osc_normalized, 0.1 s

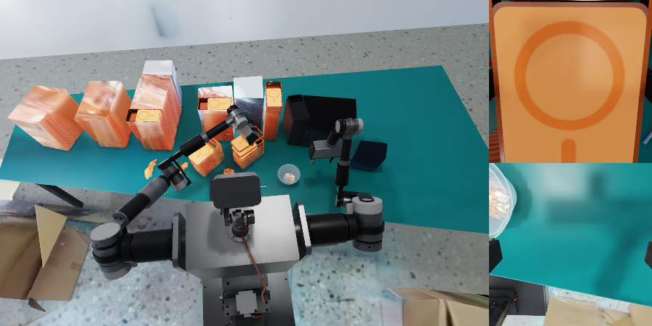R 391 -411 205, -1 1 -100, 1 -100 -1, 82. L 569 -70 186, 13 -20 -97, -84 -54 0, 78. Camera -191 -9 1401, 46 -3 -89, -9 -100 -2

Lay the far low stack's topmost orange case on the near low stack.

[0.000, 0.000, 0.000, 0.000, 0.000, 0.000, -0.99, -0.002, -0.001, 0.000, 0.000, 0.000, 0.000, -0.77]
